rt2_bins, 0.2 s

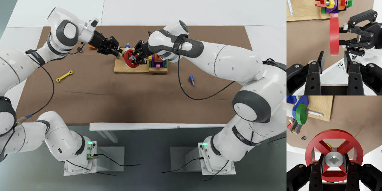R 436 78 224, 5 71 -71, -98 -12 -19, 38. L 427 152 287, -4 -70 -71, -6 -71 71, 39. Camera -179 1 1049, 42 2 -91, 0 -100 -2

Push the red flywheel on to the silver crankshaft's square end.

0 128 128 128 128 128 128 254 128 128 128 128 128 128 144
